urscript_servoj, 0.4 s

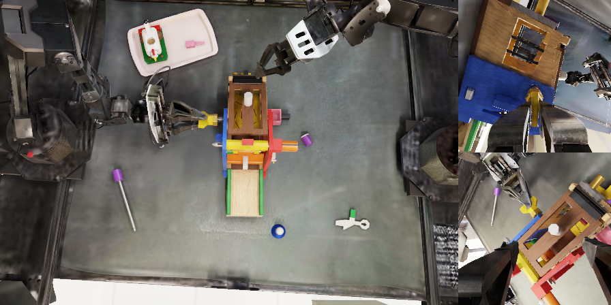R joints -20 -7 13 -158 -49 -159, 100 -30 257, -8 64 -76, 60 -59 -55, 62. L joints 20 27 70 19 -101 -112, 39 104 113, 0 -100 6, 41 6 91, 7. Camera -225 26 863, 25 2 -97, 5 -100 0
servoj([-0.3530, -0.1139, 0.2240, -2.7498, -0.8630, -2.7769]) # right
rq_move(2) # right
servoj([0.3472, 0.4749, 1.2299, 0.3350, -1.7567, -1.9577]) # left
rq_move(226) # left

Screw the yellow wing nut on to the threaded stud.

rq_move(0) # right
servoj([0.3605, 0.4582, 1.2346, 0.3540, -1.7341, -1.8215]) # left
rq_move(255) # left
